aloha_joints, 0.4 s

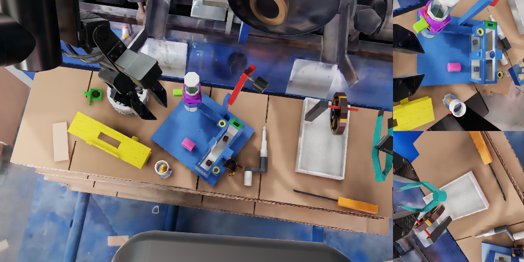R joints 89 -72 -76 -136 38 -23 44, 330 -327 128, 44 18 -88, 38 85 37, 45. L joints 81 128 54 -100 30 -1 -52, 372 153 37, -22 -41 -88, -88 48 0, 32. Camera 148 24 773, 25 4 -97, 16 -99 0
[1.410, 2.227, 0.942, -1.738, 0.526, -0.020, -0.915, 0.31, 1.553, -1.256, -1.324, -2.372, 0.669, -0.399, 0.768, 0.43]

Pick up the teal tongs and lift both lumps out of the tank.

[1.410, 2.227, 0.942, -1.738, 0.526, -0.020, -0.915, 0.32, 1.428, -1.282, -1.474, -2.445, -0.027, -0.071, 1.074, 0.39]
